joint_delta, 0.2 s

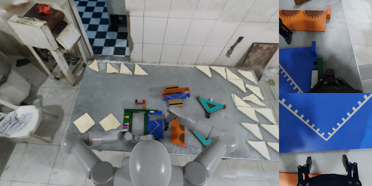R joints 79 50 -95 -105 12 57 65, 379 -172 28, 0 4 -100, 100 -4 0, 70. L joints -70 44 113 -117 -51 10 -10, 235 -64 24, -4 -80 -59, -100 5 0, 0. Camera 14 45 1227, 49 -1 -87, -1 -100 0

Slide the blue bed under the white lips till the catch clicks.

R500500500500500500500501 L502499504502501505502500
